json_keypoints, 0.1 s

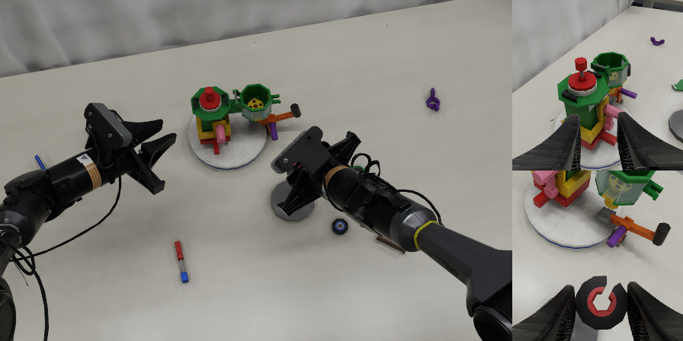R 392 -117 129, 65 28 -70, 58 -78 23, 36. L 444 101 184, 54 -77 -34, -82 -58 0, 26. Camera -6 9 986, 42 -5 -91, -13 -99 0
{"right": {"points": [314.0, -150.2, 213.4, 376.3, -95.1, 122.6, 408.4, -138.7, 135.2]}, "left": {"points": [379.4, 193.6, 225.5, 425.3, 88.0, 184.5, 463.2, 114.6, 184.4]}}

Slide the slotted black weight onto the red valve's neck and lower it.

{"right": {"points": [361.7, -104.8, 247.7, 425.2, -61.0, 155.3, 437.2, -76.7, 158.3]}, "left": {"points": [379.3, 193.6, 225.5, 424.9, 87.7, 184.4, 463.4, 114.9, 184.4]}}
